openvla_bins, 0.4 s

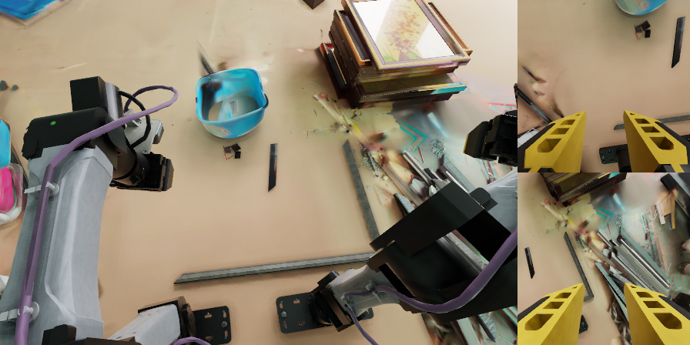R 402 -37 485, 12 6 99, 96 26 -13, 45. L -214 10 552, -2 20 98, 100 7 0, 45. Camera 687, 0 -49 -87

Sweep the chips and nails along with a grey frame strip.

128 128 128 128 128 128 123 128 128 128 128 127 128 123
